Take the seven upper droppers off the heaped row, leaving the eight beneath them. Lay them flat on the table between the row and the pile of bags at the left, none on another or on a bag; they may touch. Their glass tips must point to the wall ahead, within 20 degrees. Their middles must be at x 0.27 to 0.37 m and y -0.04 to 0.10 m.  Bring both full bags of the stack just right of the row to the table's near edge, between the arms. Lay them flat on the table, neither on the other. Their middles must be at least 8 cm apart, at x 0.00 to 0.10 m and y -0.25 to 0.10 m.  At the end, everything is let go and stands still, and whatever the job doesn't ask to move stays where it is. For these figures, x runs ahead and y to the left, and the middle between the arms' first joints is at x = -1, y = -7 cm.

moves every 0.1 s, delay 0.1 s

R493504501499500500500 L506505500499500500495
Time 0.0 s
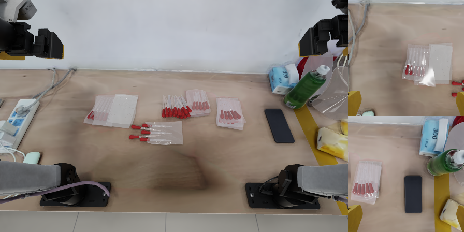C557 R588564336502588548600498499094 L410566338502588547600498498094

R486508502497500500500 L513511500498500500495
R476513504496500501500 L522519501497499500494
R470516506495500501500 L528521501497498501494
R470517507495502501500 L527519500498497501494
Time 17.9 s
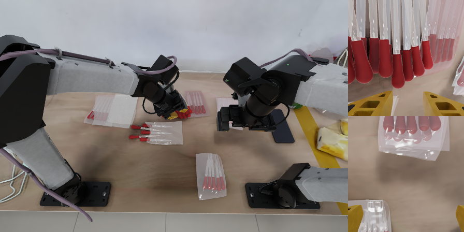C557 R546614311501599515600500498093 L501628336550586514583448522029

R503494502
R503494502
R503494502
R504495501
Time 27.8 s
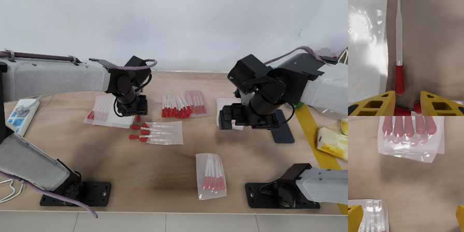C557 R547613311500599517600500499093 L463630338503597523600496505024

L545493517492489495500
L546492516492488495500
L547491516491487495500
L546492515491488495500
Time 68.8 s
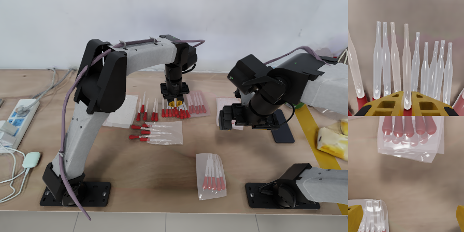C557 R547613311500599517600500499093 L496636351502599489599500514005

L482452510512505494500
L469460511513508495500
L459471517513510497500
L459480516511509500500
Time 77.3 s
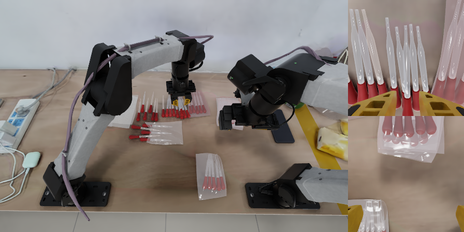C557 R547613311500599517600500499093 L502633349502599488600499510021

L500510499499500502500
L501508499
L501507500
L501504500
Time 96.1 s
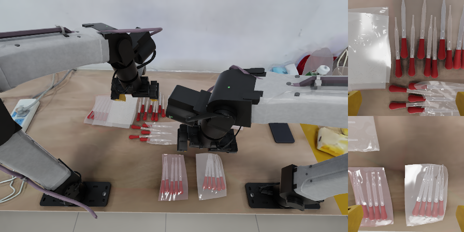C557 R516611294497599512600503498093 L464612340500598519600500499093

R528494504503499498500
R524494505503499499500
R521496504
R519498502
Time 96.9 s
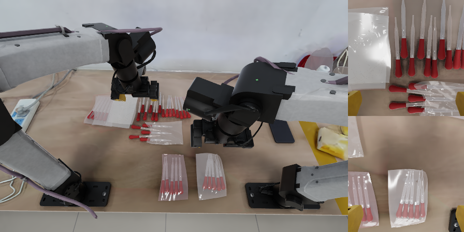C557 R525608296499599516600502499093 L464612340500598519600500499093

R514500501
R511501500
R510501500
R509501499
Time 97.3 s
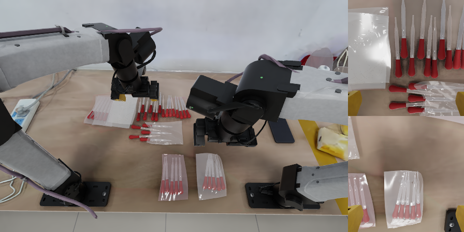C557 R526607297500599516600500499093 L464612340500598519600500499093

R509501499
R507501499
R504501500
R502501500
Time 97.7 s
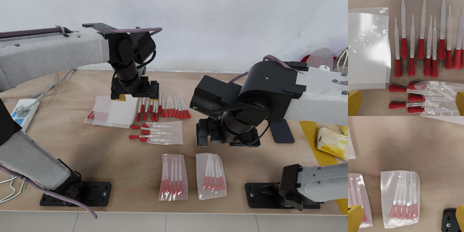C557 R528608297500599517600500499093 L464612340500598519600500499093

hold
hold
hold
hold
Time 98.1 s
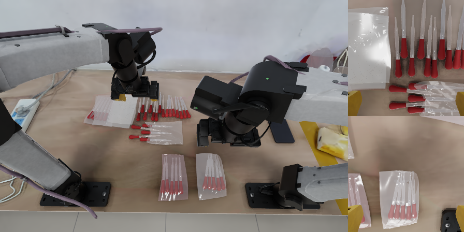C557 R529608297500599517600500499093 L464612340500598519600500499093

hold
hold
hold
hold
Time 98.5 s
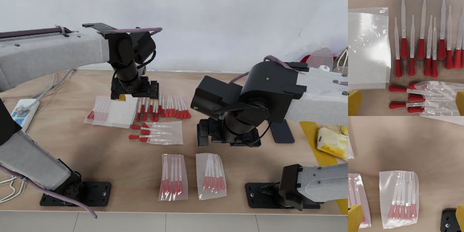C557 R529608297500599517600500499093 L464612340500598519600500499093

hold
hold
hold
hold
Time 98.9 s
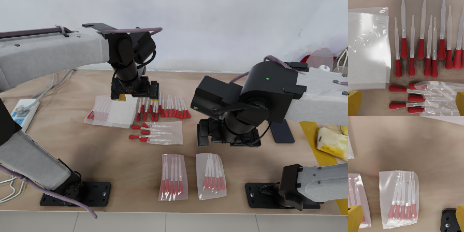C557 R529608297500599517600500499093 L464612340500598519600500499093

hold
hold
hold
hold
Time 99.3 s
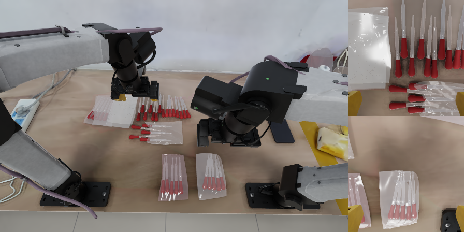C557 R529608297500599517600500499093 L464612340500598519600500499093

done
